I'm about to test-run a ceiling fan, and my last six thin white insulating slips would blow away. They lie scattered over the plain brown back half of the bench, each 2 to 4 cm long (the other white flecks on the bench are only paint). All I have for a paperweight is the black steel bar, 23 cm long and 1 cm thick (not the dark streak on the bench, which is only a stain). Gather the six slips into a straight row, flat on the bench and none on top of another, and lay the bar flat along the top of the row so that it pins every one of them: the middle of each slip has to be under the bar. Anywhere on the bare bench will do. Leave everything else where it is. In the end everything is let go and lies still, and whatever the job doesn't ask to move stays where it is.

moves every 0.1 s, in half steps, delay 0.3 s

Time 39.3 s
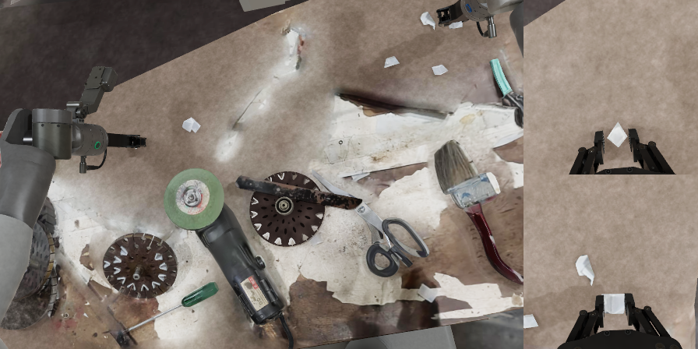C570 R542702372494593537599501513024e568637272 L381710329503596528599500489028e379617238

R386508455500494500500 L497508495499500502490e499488504
R382508452 L497508495499500502495e499486504
R381508451499494502500e451518489 L498508493498502501495
R380508453499494502500e455506496 L498502493498502501495
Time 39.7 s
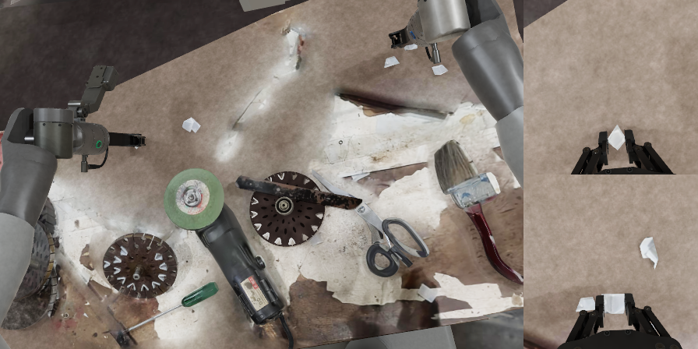C570 R518703363494593537599500517024e558644268 L381710330503596529599500490020e379617239

R389506458501494498500 L498496493498500501505
R391504460 L500476494
R405508462500496500500 L502458499
R435516470e478492506 L504452507
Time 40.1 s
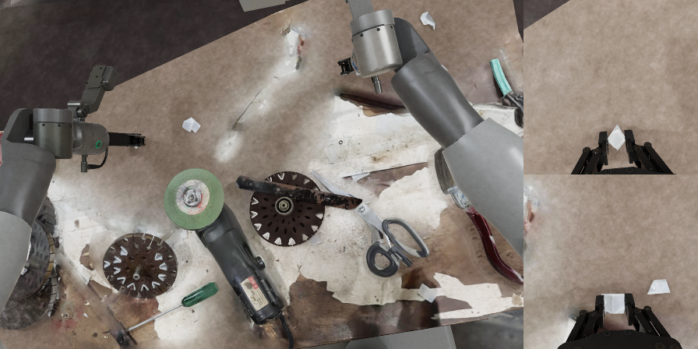C570 R494704354492593537598500520024e548647266 L381710329503596528599500489020e378615239

R458522478e494488513 L504460507
R490520497 L503476505
R496518499 L503488505
R502514501 L505496503e498482506
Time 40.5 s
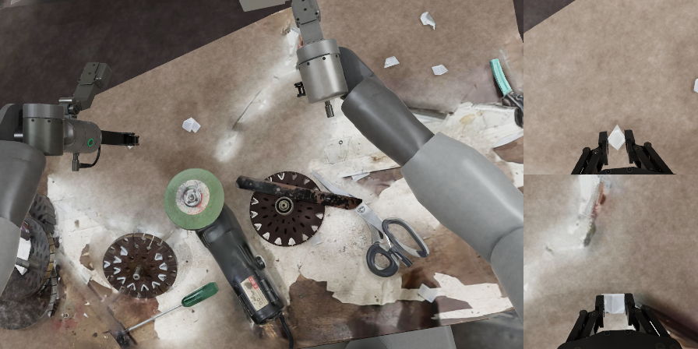C570 R479707348491593537598501521024e540647266 L380704328502596527599500489020e377612238

R500510500e514486516 L505496503e498480506
R502504501501498498514e518482519 L499494504
R509496506501498496513 L503498503
R503498503501500498509
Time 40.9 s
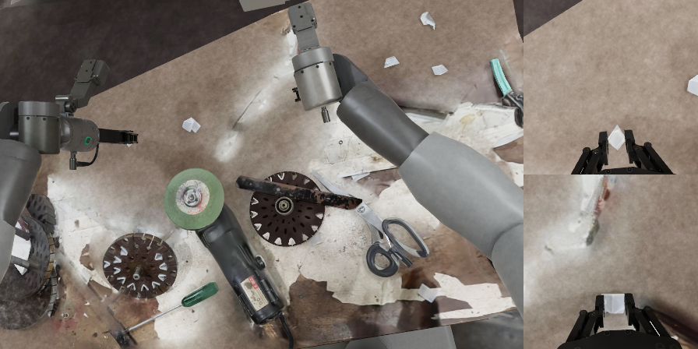C570 R478709347490593536598502522024e541646267 L381703328503596527599500490020e376611238

hold
hold
hold
hold
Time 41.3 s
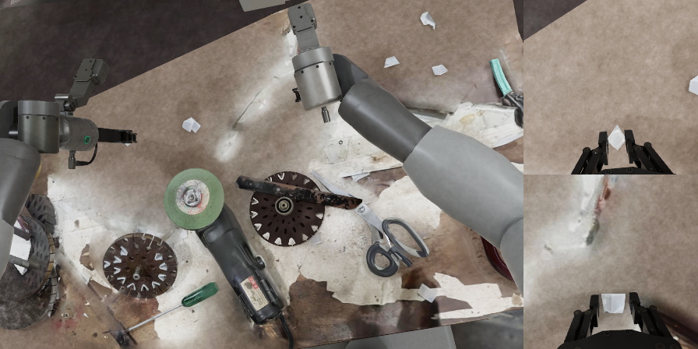C570 R479709348491593536597501522036e543644269 L381702329503596528599500489020e376610238

hold
hold
R500492500 L514500502500502500500
R500484500 L528500503
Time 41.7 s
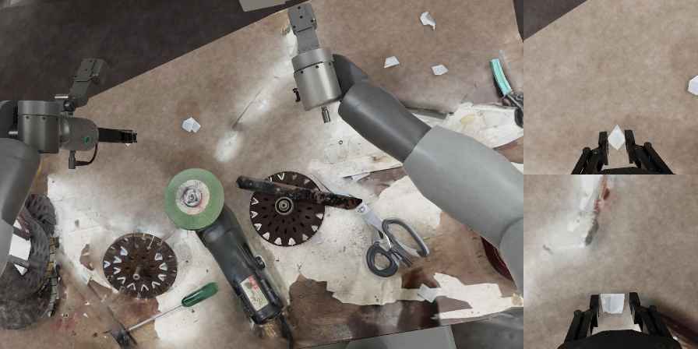C570 R479710348492593536597500522036e543644269 L381702329503596528599500489020e376610238

R511474507 L564500507501508498500
R525468515501496502500e537482518 L591502508501512498500
R556472532504494501496e562476523 L618502509498514499500
R581476546506492500500 L630502510498514499500
R598488553506490502500 L640502513501516498500
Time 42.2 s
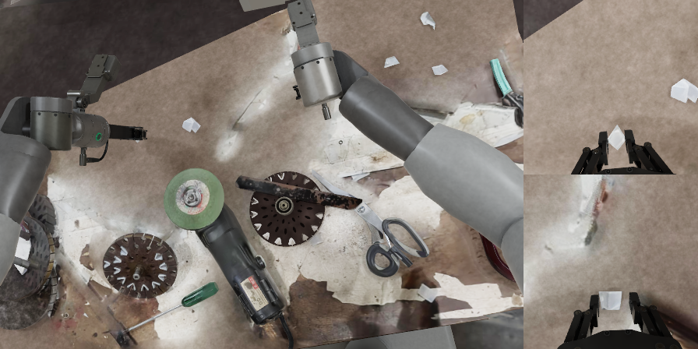C570 R480706348491593536597500523036e545643270 L389702330503596528599501486020e378611240

R607494558506490502500 L638504512501516498500
R615496558504492499500 L638502512498516499500
R615496558504490499500 L636502512498514499500
R614496560506490502500 L635502513501514498500
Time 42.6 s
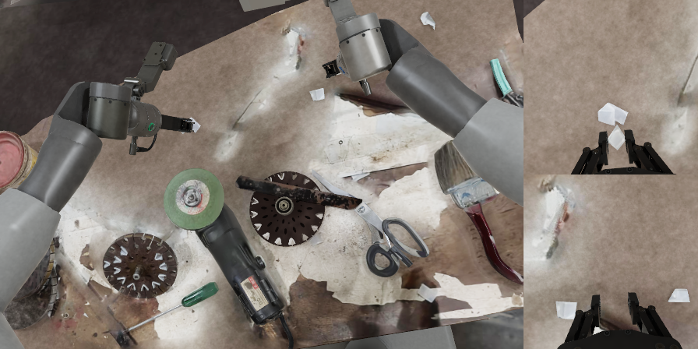C570 R496703357487591539595501530033e558638273 L415702333506596528597501477020e384614246

R616498560506492500500 L631504512500514500500
R604498553504492499500 L631502512500514500500
R591496545504494501500 L633502513498514499500
R566496532502496501500 L617504511498512499500
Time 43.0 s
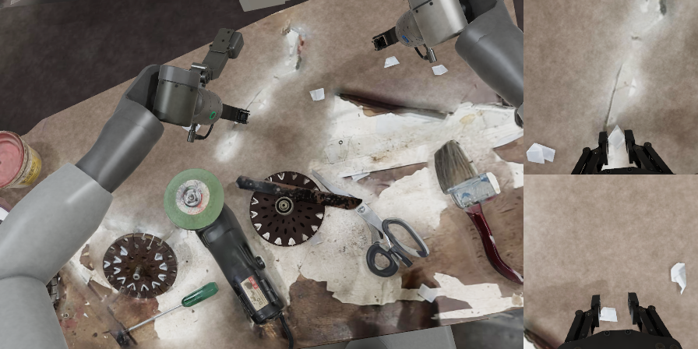C570 R517702369482589541593501537033e571630275 L443702336509596527594500466020e396617256

R546498521 L601502510500510500500
R518498509 L566502509500506500500
R505500503 L542502507500504500500e535482518
L514502504e516480510
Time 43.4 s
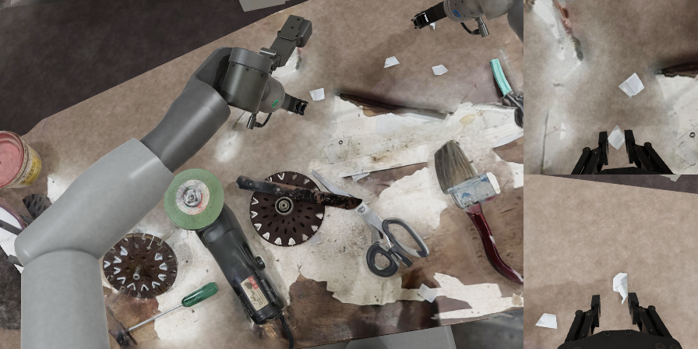C570 R534702378480588542591501542033e575623277 L471702338513596525590500457020e412619264

L497498505
L493500502
L496502501
L496502501
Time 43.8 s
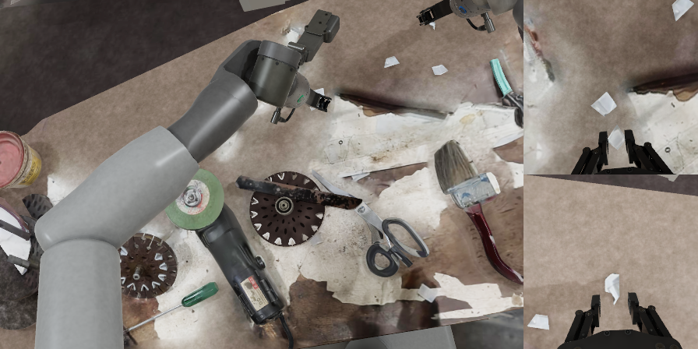C570 R535702378480588542591500541033e575622278 L477702339513596525589499455020e418617267

L496502501
L496502501
hold
hold
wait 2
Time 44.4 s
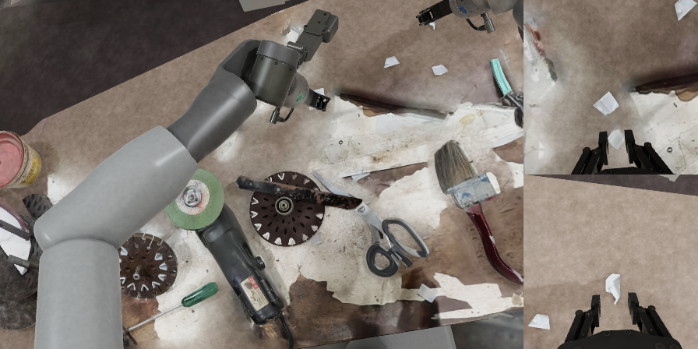C570 R535702378480588542591501542033e575622278 L477703339513596525589500455020e418617267

R499506502 L500512500
R497514505 L500524500
R495524509 L502532499
R494530513 L504534499
R498528508 L502526499
R499524504 L501518496e509492505
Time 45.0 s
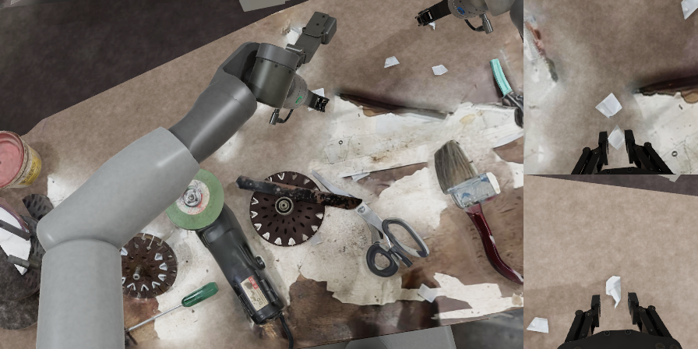C570 R534704379480588542591501542033e572623279 L476706339513596525589500455020e419618267

R502518501 L503506497499502502514e507486506
R501516498 L499496502501502502513
R501512498 L502496501500500500509
R501512496
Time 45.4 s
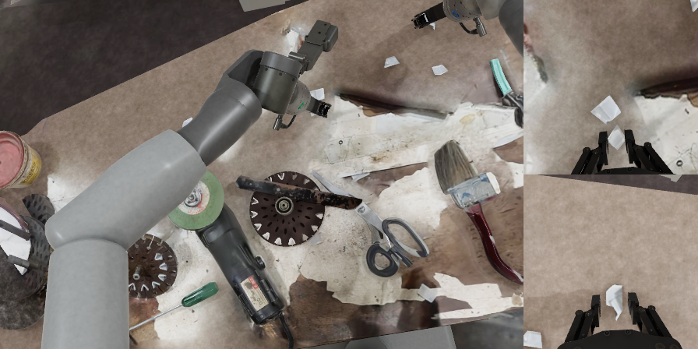C570 R533709381480588542591501542033e568623280 L476710339513596525589500455023e421619267

R501510496501500498495
R501510496501500498495
R501510496500500500490 Le503484505
R503510495498500499490 Le503484505
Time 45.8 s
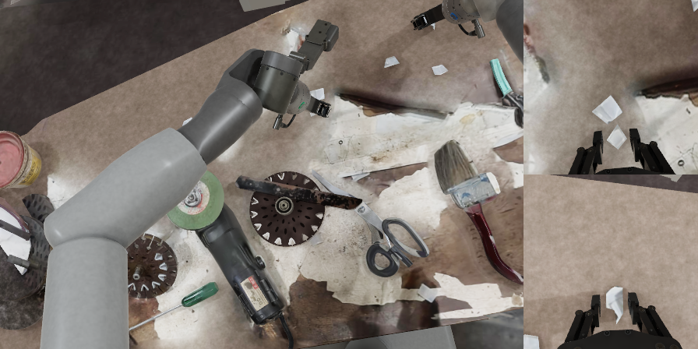C570 R533710381480588543591500542031e567624280 L476710339513596525589500455032e421617267

R506510493498500499490
R507508496499500498490
R507508496499500498491 L503502497
R505506495498500499492
